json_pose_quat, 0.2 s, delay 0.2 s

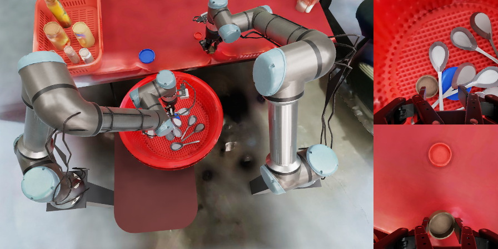R 632 -191 35, 0 0 -100, 43 -90 0, 45. L 364 36 -68, 0 0 -100, -100 -5 0, 58. Camera -151 -7 1116, 34 -2 -94, -9 -100 -1
{"right": {"position": [0.632, -0.191, 0.035], "rotation": [0.000, 0.976, 0.218, -0.001], "gripper": 0.045}, "left": {"position": [0.364, 0.036, -0.068], "rotation": [0.001, 0.725, -0.689, 0.000], "gripper": 0.058}}

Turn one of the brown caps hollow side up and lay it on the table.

{"right": {"position": [0.638, -0.194, 0.017], "rotation": [0.004, 0.976, 0.217, -0.003], "gripper": 0.006}, "left": {"position": [0.364, 0.036, -0.069]}}
